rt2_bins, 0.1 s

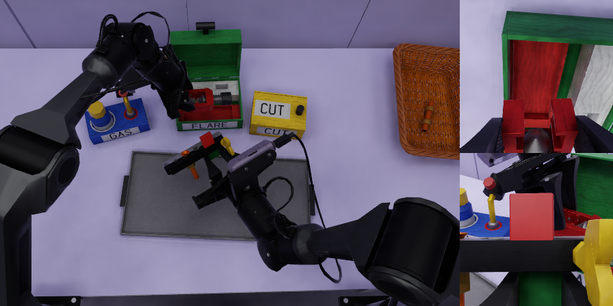R 297 -4 144, 81 52 -28, 54 -84 1, 26. L 445 54 107, 2 -40 -92, 99 11 -3, 44. Camera -4 -6 855, 39 -4 -92, -1 -100 4

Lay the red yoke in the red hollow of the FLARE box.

0 131 125 137 121 117 133 253 127 128 124 130 129 127 255
